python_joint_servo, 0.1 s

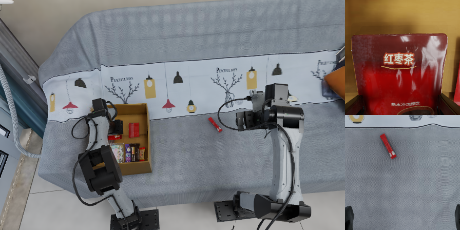R joints -13 77 98 -84 -7 -12, 273 -271 303, 48 1 -88, 2 -100 -1, 98. L joints 12 108 84 -51 2 12, 408 315 89, 27 3 -96, 1 -100 -3, 67. Camera -89 48 985, 53 -3 -85, -10 -99 -3
right.servo_j([-0.219, 1.336, 1.715, -1.468, -0.121, -0.208])
right.gripper.move(0.098)
left.servo_j([0.215, 1.879, 1.471, -0.881, 0.028, 0.202])
left.gripper.move(0.067)

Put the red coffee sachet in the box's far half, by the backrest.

left.servo_j([0.231, 1.882, 1.426, -0.825, 0.075, 0.230])
left.gripper.move(0.063)
